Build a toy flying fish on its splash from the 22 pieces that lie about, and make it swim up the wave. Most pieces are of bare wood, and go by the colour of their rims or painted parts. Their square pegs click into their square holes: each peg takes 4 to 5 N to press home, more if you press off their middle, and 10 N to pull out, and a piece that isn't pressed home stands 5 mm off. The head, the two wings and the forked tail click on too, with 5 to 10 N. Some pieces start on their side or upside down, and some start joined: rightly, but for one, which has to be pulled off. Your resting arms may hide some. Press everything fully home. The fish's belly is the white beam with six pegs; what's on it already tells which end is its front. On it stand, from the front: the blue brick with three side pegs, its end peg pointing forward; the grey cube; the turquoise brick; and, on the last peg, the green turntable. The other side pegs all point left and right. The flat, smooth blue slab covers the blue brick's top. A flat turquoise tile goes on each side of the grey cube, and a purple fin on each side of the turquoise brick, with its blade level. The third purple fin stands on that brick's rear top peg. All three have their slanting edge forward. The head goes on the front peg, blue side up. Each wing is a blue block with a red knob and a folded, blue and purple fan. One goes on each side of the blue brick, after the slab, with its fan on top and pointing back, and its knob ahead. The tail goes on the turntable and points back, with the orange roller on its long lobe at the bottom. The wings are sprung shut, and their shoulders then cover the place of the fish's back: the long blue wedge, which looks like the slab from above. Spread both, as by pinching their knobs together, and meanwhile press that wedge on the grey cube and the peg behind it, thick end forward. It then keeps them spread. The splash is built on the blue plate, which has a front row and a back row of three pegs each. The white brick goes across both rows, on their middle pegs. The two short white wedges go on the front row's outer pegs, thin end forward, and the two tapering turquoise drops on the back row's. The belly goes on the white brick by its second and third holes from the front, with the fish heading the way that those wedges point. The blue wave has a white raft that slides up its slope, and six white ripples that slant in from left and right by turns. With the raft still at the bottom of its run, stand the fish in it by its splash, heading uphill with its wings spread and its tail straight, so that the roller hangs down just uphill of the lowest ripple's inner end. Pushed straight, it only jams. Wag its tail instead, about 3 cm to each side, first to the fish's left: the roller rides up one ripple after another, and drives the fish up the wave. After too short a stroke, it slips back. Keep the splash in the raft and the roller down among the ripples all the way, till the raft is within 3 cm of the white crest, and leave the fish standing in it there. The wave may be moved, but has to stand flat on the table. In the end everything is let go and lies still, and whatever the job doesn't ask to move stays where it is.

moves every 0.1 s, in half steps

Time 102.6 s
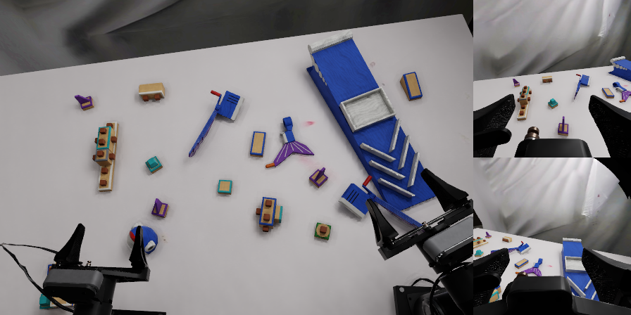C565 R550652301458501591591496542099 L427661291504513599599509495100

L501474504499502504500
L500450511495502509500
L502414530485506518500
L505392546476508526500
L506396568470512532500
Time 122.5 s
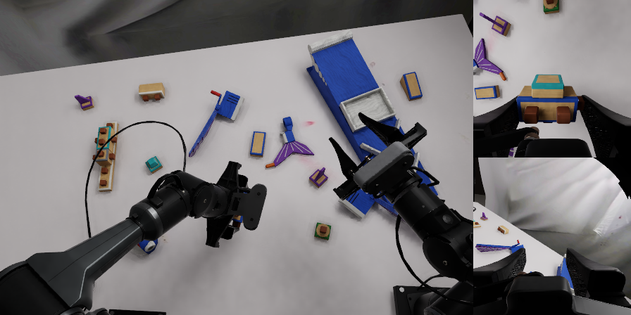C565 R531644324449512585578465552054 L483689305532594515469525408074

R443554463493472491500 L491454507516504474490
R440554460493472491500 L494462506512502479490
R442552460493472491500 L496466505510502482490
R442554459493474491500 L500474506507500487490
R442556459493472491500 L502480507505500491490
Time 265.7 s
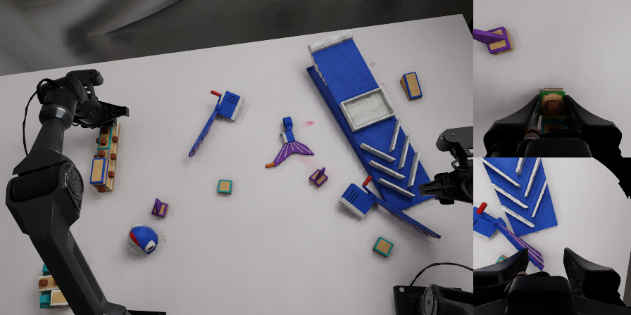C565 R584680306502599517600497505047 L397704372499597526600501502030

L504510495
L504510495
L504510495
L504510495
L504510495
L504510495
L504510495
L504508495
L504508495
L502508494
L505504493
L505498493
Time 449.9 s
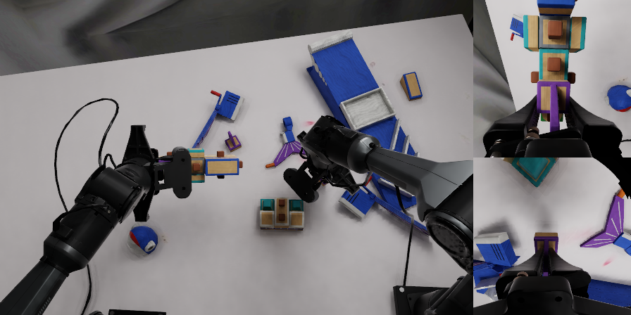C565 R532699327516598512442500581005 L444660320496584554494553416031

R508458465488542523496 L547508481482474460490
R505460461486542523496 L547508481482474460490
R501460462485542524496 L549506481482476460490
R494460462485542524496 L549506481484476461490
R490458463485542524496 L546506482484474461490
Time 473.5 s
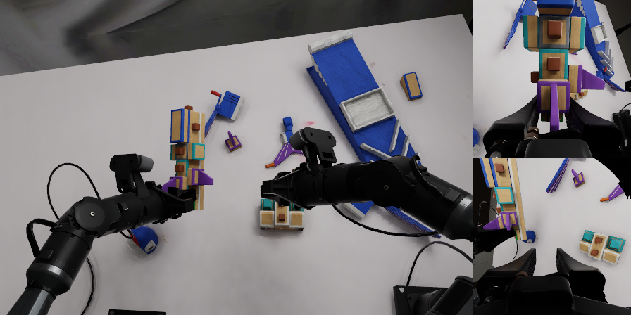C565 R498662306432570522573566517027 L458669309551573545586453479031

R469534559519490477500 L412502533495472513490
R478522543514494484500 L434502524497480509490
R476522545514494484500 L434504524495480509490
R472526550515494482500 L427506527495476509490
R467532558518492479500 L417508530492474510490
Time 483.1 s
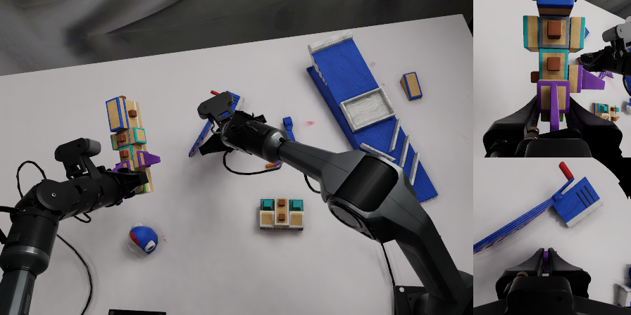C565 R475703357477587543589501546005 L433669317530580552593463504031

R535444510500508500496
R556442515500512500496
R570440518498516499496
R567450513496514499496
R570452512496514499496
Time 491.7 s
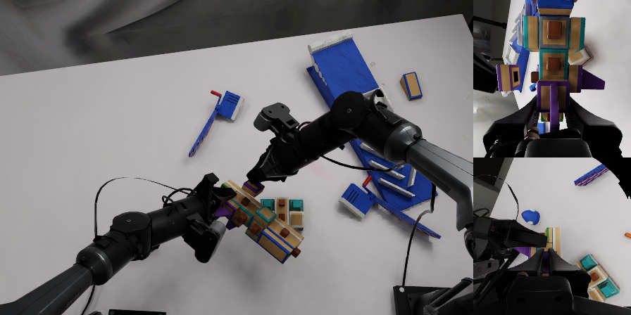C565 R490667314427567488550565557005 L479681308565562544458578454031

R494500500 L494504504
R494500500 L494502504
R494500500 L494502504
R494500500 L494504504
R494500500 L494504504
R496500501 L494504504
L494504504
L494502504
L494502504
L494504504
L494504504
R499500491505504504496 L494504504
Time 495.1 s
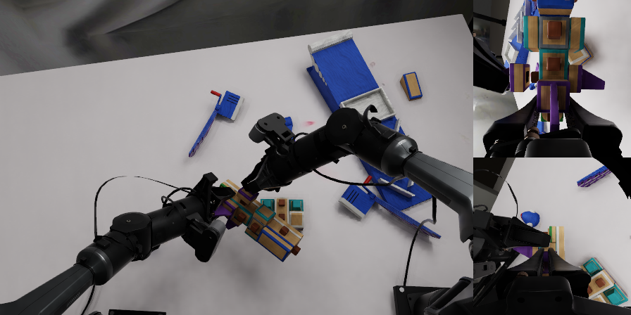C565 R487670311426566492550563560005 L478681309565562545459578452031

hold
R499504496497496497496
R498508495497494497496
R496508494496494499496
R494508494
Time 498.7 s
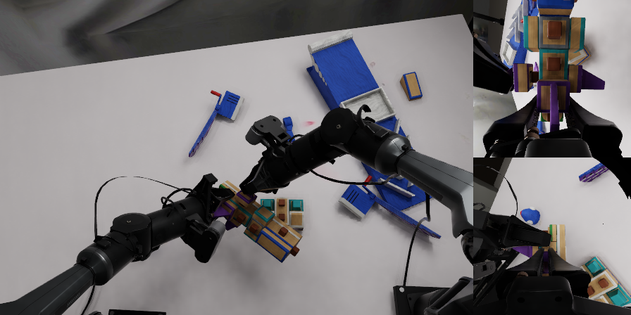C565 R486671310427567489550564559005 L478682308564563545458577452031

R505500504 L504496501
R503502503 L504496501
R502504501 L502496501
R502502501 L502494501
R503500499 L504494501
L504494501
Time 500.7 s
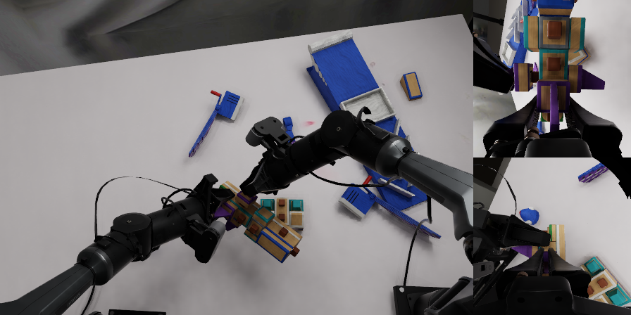C565 R487672310427568491550563559005 L478682308564563544458577452031

R504494506 L501494503
R504496508 L501496503
R501498509 L496502501
R501500509 L496504501
R499502508 L495504502
R498504506 L495502502
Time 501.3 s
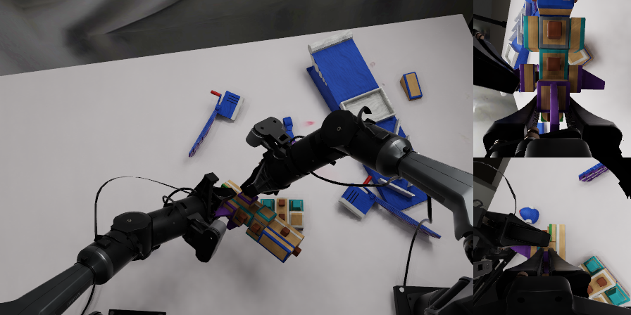C565 R487672310427568490550562560005 L479681308565562544459578452031

R498502506 L496504501
R499502504 L496502501
R499502504 L495502502
R498502506 L495504502
R498502506 L495502502
R498502506 L496502501
R498502506 L495502502
R498502506 L495502502
R498502506 L496504501
R499502504 L496502501
R499502504 L496504501
R499502504 L496504501
L496502501
L496502501
L496502501
L496502501
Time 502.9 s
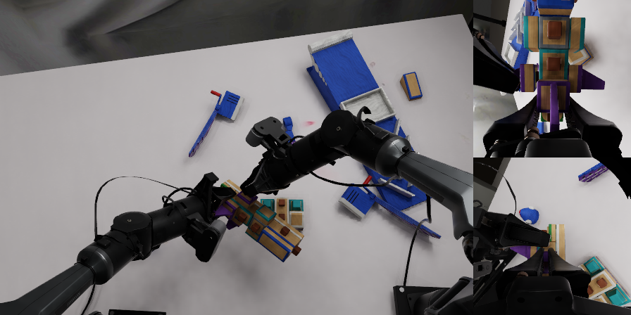C565 R487672310427568490550563560005 L479681309565562544459577452031

L496502501
R501502498 L497500501
R499506496 L499496502
R499508491 L501494504501498498490
R498510489499498497496 L502490505
R497510484 L504486508
R498512482 L506484508501500496490
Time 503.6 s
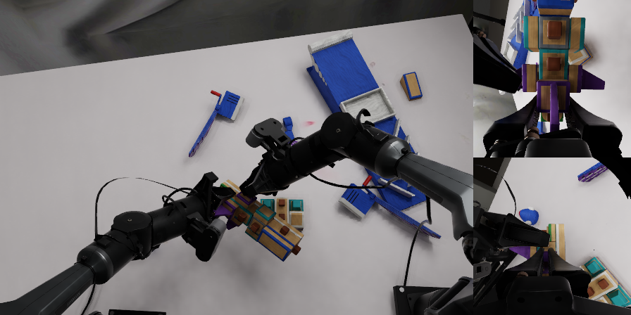C565 R486673310426567491550563559005 L479681309564563544459577451031

R498514480 L507482509502500494490
R499516478 L507480509502498494490
R498516476498496495496 L509476512503498492490
R497518473498494495496 L511474512503498491490
R497518473498494495496 L511472512503496491490
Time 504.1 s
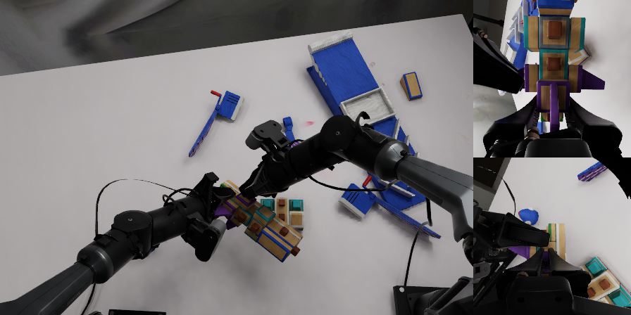C565 R486673310426567492551563559005 L478681309564563544457577452031

R499518474498494495496 L511472512503496491490
R499518474496494494496 L511474512503496491490
R499516474496494494496 L511474512503496491490
R499516474496494494496 L511474512503498491490
R499518474496494494496 L511472512501498490490
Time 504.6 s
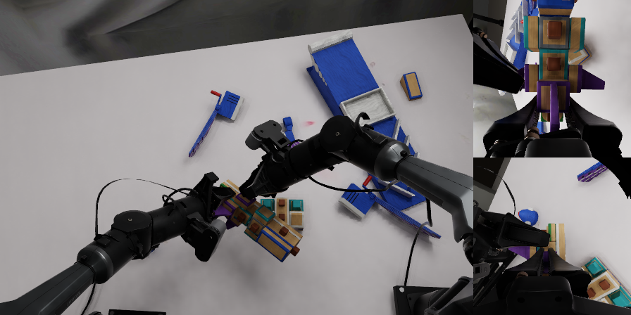C565 R486673310426567492551563559005 L478681309564563544457577452031

R499516474496494494496 L511472512501496490490
R499516474496494494496 L512472513501496490490
R499516474496494494496 L512472513501496490490
R499516474496494494496 L512472513501496490490
R499516474496494494496 L512472513501496490490
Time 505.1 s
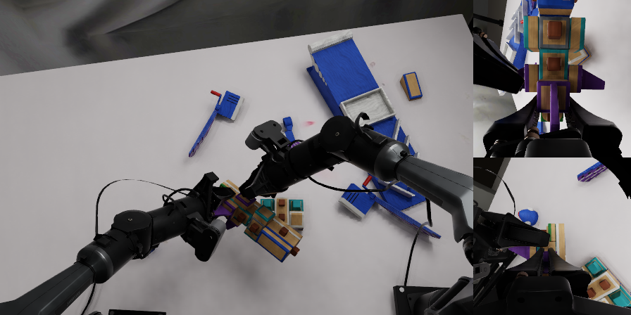C565 R486673310426567492551563558005 L478681309564563544457576452031

R499516474498494495496 L512472513503496491490
R499516474498494495496 L512472513503496491490
R500510481498494495496 L509478510503496491490
R502504488499496497496 L509486505503496492490
R504498495499498497496 L504492501502498494490
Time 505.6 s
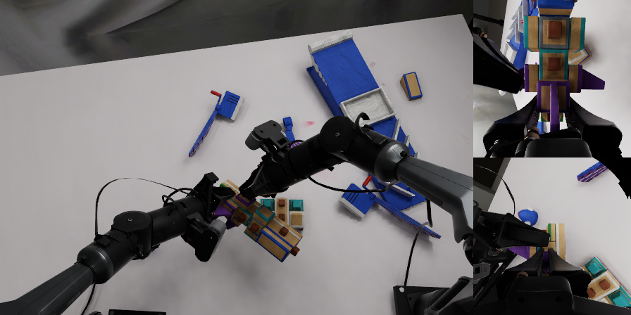C565 R486673310426567492551563559005 L478681309564563544457577452031

R506492502501500498496 L501500498499498496490
R506492500501500498516
R504494499501500498516
R504492499501500498511
R502490501 L497504497
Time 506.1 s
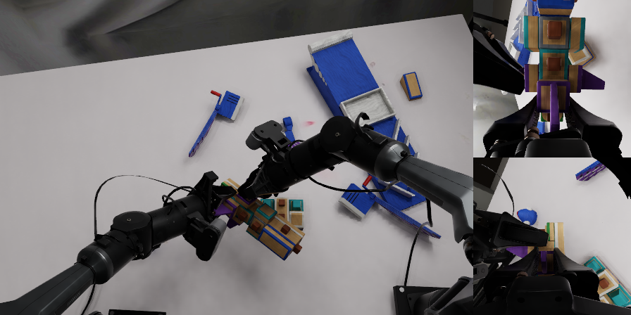C565 R486674310427568492552563558019 L479680309565561545460578452031

R502492501 L497506497
R502490501 L497506497
R518476502 L497504497
R533462503 L497504497
R544450503 L496504499
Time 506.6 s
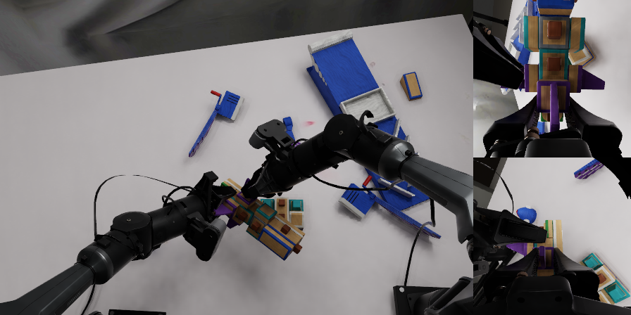C565 R489672310428569491553563558019 L479680309565561545460578452031

R547440504 L496506499
R532452505 L497504497
R518464504 L497506497
R507472505 L492510506497492503490
R502474505 L489512513493484502490
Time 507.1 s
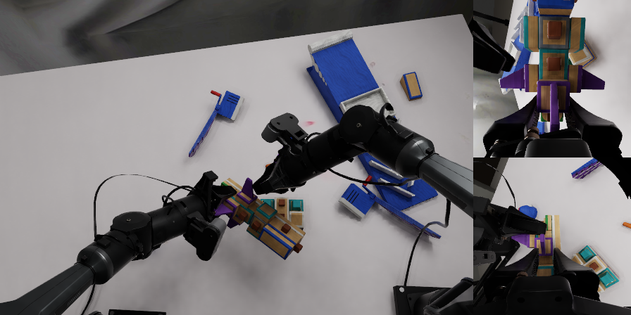C565 R494669310428569490552563557019 L479680309565561546462578451031

R502474505505500504500 L481516525487472500490
R502476505505500504500 L475520534482462498490
R502476505506500502500 L472526537478456496490
R501474504506498502500 L469528534477454498490
R501474504505498504500 L469528527477454498490
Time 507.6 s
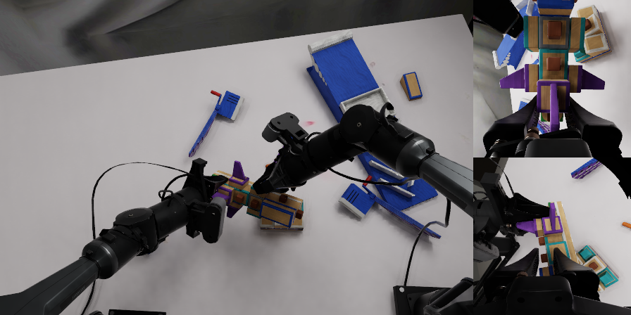C565 R494669310428569491553563557019 L475682316554563555481573435031

R501476504505500504500 L469528523475454498490
R501478503506500502500 L466530518475454498490
R501478503 L465530515476454496490
R501478503 L464534506477456498490
R502478501 L461536501475454498490
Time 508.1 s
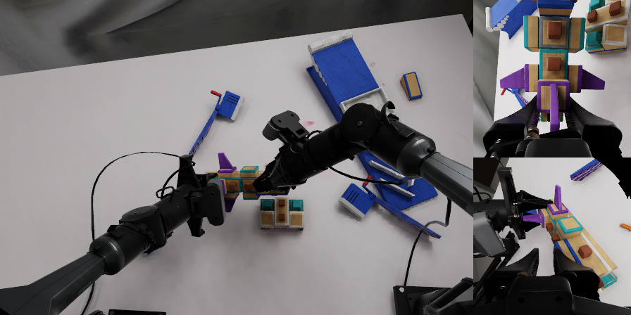C565 R494668311428569491553563557019 L469686319540570559507562422031

R502480501 L464536494473454497490
R502480501 L469538487473458499490
R500478500 L472538482471460498490
R500478500 L471538479470460500490
R502478501 L472538477470462500490
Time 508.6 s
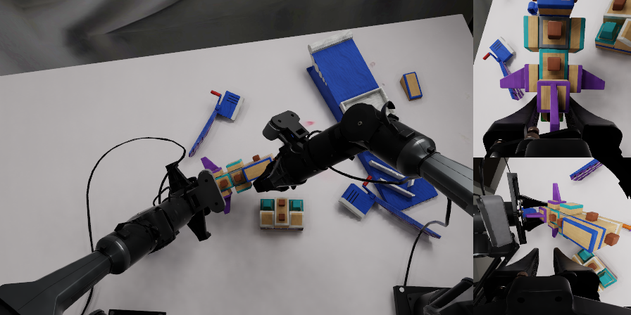C565 R494668311428569491553563557019 L464691317526578556537546419031

R500478500 L473538476470462502490
R500478500 L473536474470462502490
R500478500 L476532472470462500490
R502478501 L476530472470462500490
R500478500 L476528471472462501490
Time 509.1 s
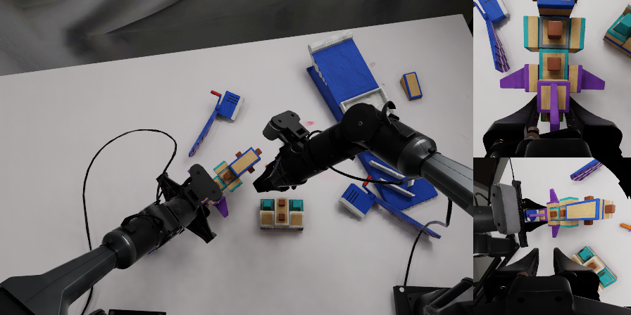C565 R494668311428569491553563557019 L460696313514587546561529427031

R500482500 L479524469473462499490
R499484502 L479522469473462499490
R499484502 L481518470471462498490
R499484502 L482516468471462498490
R499484502 L482510468472460496490
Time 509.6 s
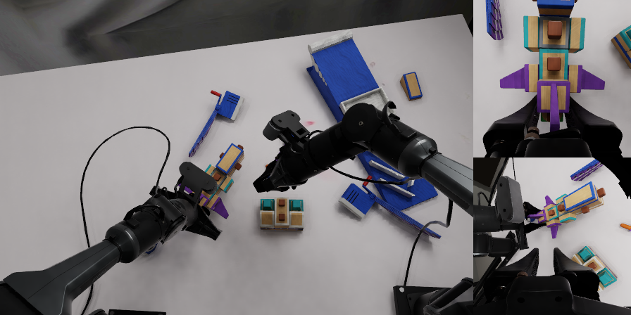C565 R494668310428569491553563557019 L459697309508593535580515442031

R499484502 L482508466472460496490
R500486500 L482508466474462495490
R500492500 L483506469476468496490
L486506474482476498490
L488510481487486500490
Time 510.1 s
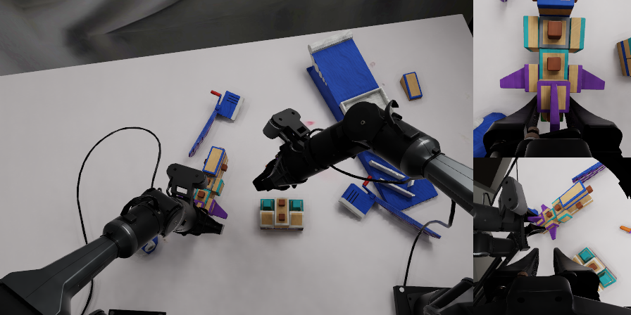C565 R494666311427568492552562559019 L458697304508597523594501466031

L489516488493496502490
L488520492494500504490
L486522491496502505490
L487522489495504507490
L487518489495504507490
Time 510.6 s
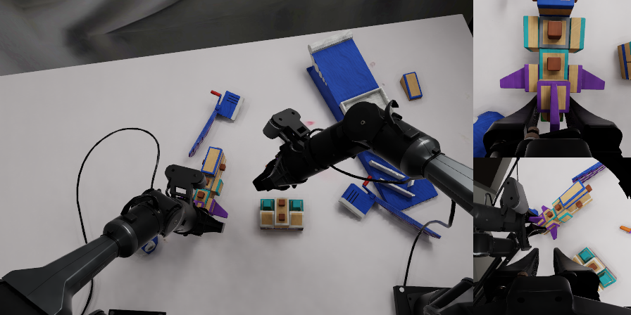C565 R494666311427568492552562559019 L458698304509597522595499470031

L487516489495504507490
L487514489495506507490
L487514489495506507490
L485514488495506509490
L485514488495506509490
L487514489495506509490
L487514489495506507490
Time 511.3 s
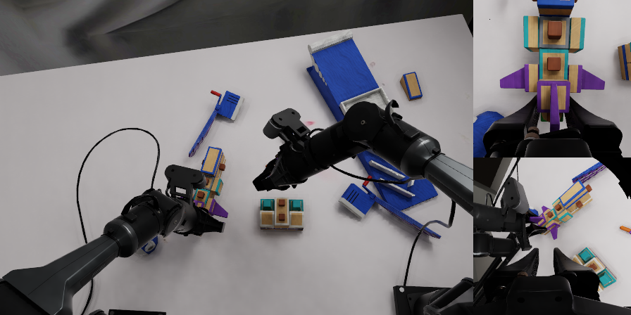C565 R494666311427568492552562559019 L458699304509597522596498470031

L485514488495506507490
L487514489495506509490
L487514489495506509490
L487514489495506509490
L487512489495506507490
L484512490495506507490
L483518488495508509490
L482524485494510511490
L478530484494510511490
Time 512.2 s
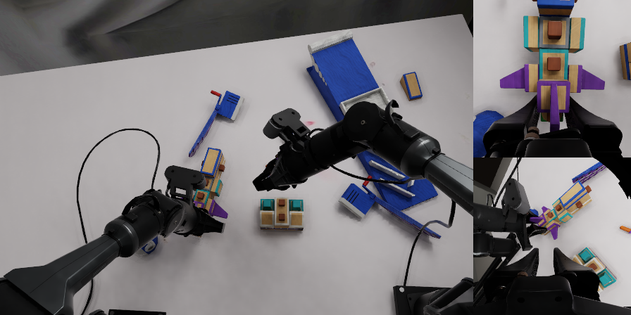C565 R494666311427568492552562559019 L458700303508597522596498471031

L478532484494510511490
L478532484494510511490
L477530486494512511490
L479526486494512511490
L479524486494512511490
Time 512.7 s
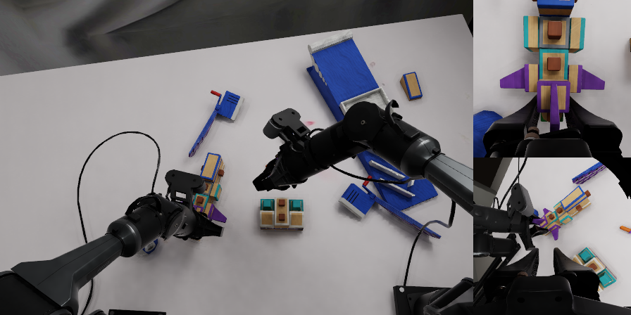C565 R494666311427568492552562559019 L457703302507598520595499470031

L479524486494512511490
L477524486494510511490
L477524486494510511490
L481520487495510509490
L483516488497510509490
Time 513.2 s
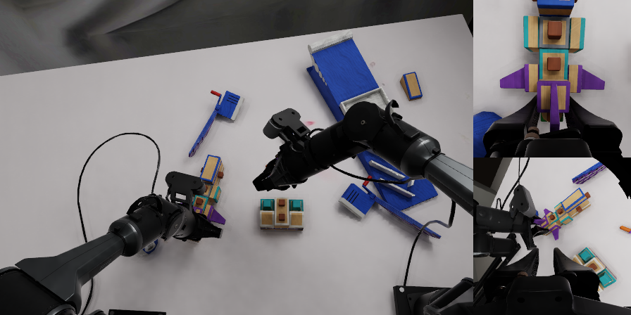C565 R494666311427568492552562559019 L456705302507598520595500470031

L483516488495510509490
L484514486495510509490
L484514486495510509490
L484514486495510509490
L484514486495510509490
L484514486495510509490
L484516486495510509490
L484514486495510509490
L484514486495508509490
L484514486495508509490
L484514486495508509490
L484514486495508509517
L486514486495508507517
L486514486495508507514
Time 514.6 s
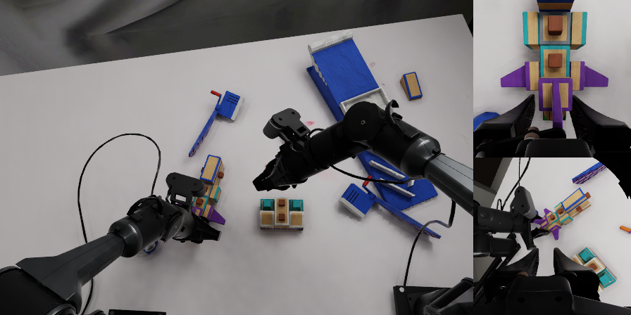C565 R494666311427568492552562559019 L455705301505598519594502466046

L493508491496502505500
L495504496
L495504496
L498504495
L502480494499494497500
L506456494500490494500
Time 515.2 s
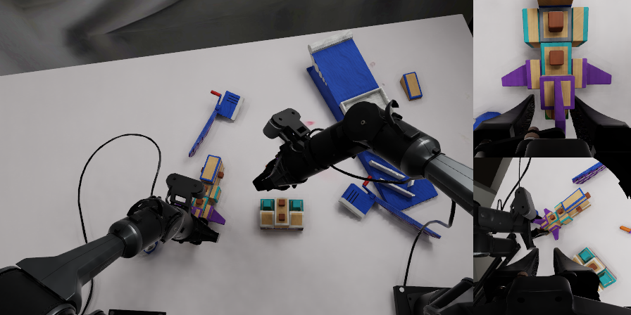C565 R494666311427568492552562559019 L454706301504598519593503465046

L505440491499492496500
L502434488499492496500
L499436485497494497500
L500438481
L500438481
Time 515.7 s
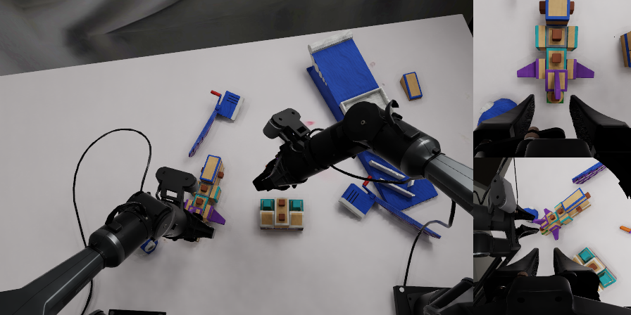C565 R494666311427568492552562559019 L454693300505598521595502468046

L498438480
L504436495498500499500
L509434512500502500500
L513430528502502501486
L514428539504502501486
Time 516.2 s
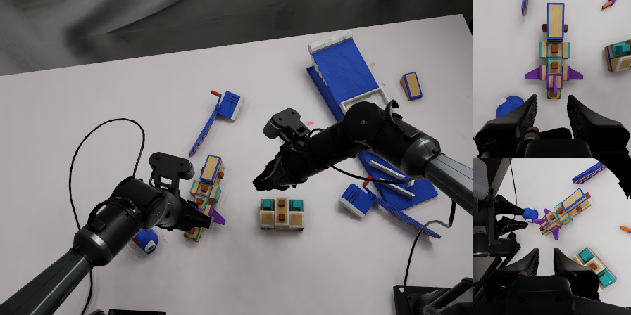C565 R494666311427568492552562559019 L455681302506597523595502468040

L513430543503502503493
L511442553502502505500
L510452561502504505500
L509460565502504505500
L509474571504504506500
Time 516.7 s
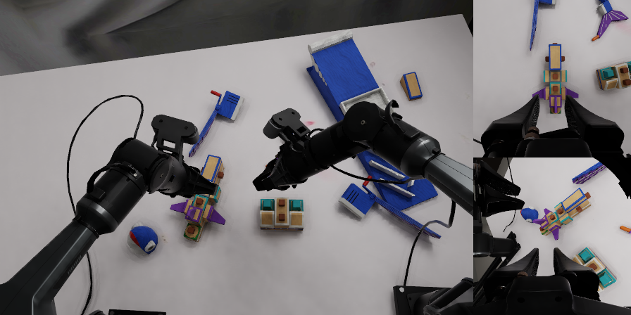C565 R494666311427568492552562559019 L458668315506596528594504466033

L509488577506504506500
L508496579506504506500
L508506581507504505500
L509512584509506505500
L507516583509506503500
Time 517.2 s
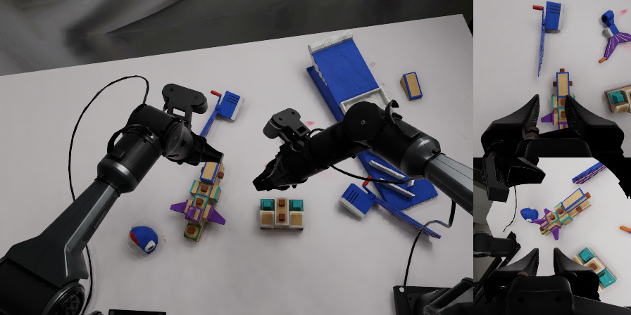C565 R494666311427568492552562559019 L461669333503594533592510463033

L505526582509506503500
L504534580509504503500
L503538575509504505500
L501548568507504505500
L501556564508504503500
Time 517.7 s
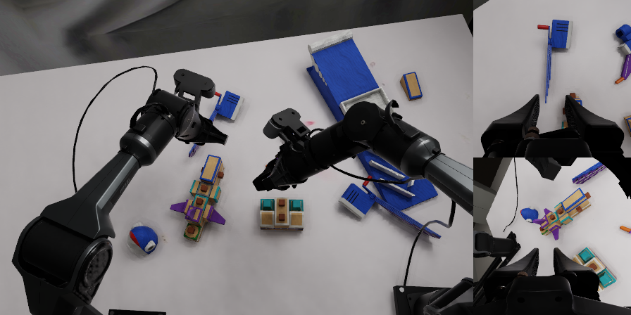C565 R494666311427568492552562559019 L461678348501593538591515461033

L500558559508504503500
L499560551506502502500
L500554542506502502500
L498546535
L500538530
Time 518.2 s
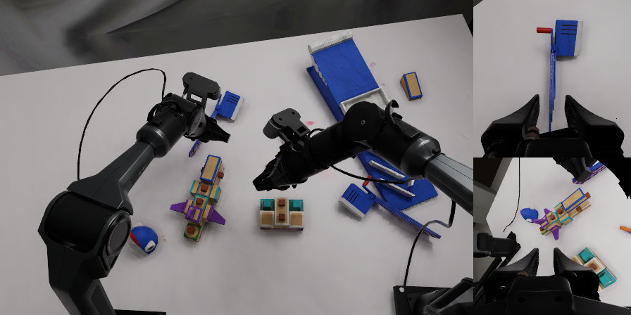C565 R494666311427568492552562559019 L461691357500591541589518459033

L500530523504500499500
L500516517
L500512513
L499514508
L497518508
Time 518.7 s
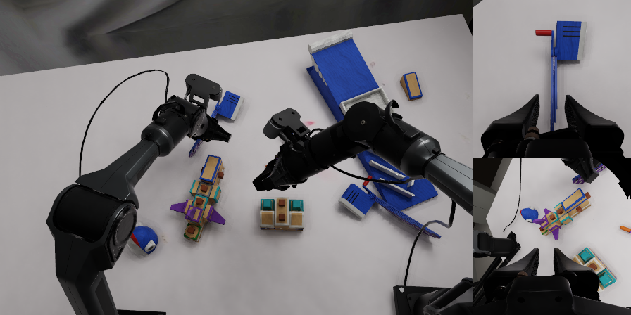C565 R494666311427568492552562559019 L461695360500590543589519458033

L497518508500498500500
L497518508
L497518508
L498512506
L497508503
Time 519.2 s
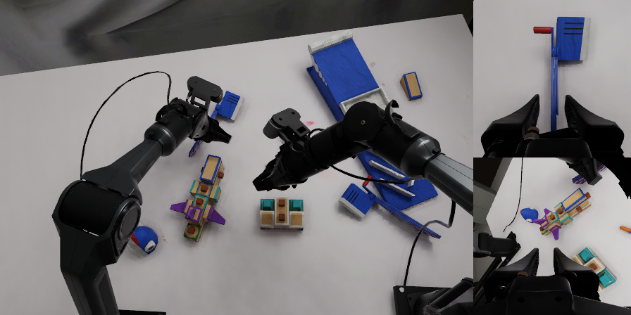C565 R494666311427568492552562559019 L461699361500590543589520458033

hold
hold
hold
hold
L503508503
L508518507501496498500
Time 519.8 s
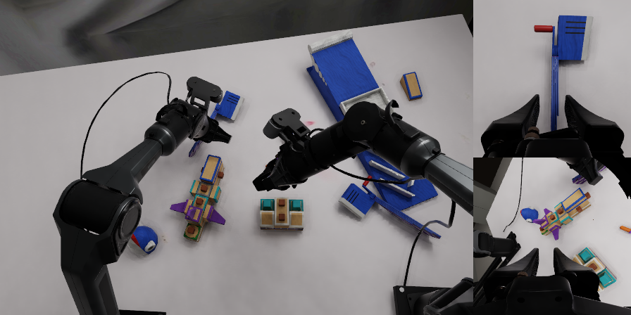C565 R494666311427568492552562559019 L461700361500591542589519459033

L508524513
L507524515
L506516513
L504512512
L504510512
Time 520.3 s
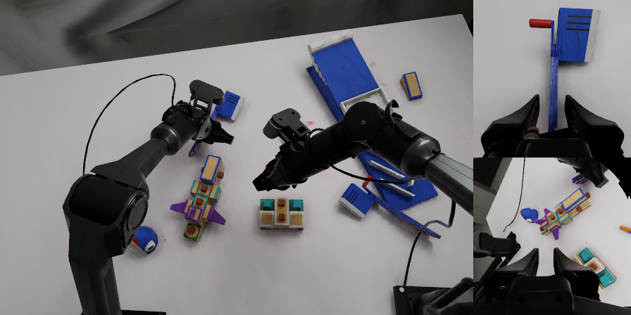C565 R494666311427568492552562559019 L461705363500591542590519460033

L504510512
L503506510
L503506510
L503506510
L501506509
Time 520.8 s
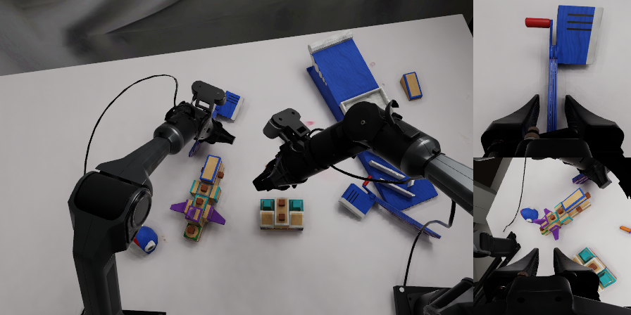C565 R494666311427568492552562559019 L462707364500591542590519460033

L501506509
L502502507
L502498507
L502496505
L501496504
L501496504
L501496504
L501496503
L501496503
L501496503
L501496503
L501496503
L501496503
L501496503
L501498503
